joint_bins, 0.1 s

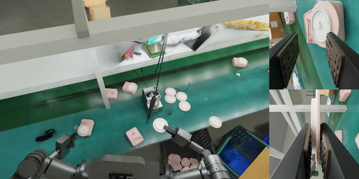R joints 71 -123 -59 -109 98 87 -3, 319 -236 220, 51 86 4, 1 4 -100, 7. L joints 148 77 -71 -127 90 6 -17, 255 404 119, 79 -27 -54, -52 17 -84, 29. Camera -98 -49 1263, 57 3 -82, 6 -100 0

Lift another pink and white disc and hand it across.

128 126 127 123 126 131 130 17 128 128 128 128 128 128 128 97
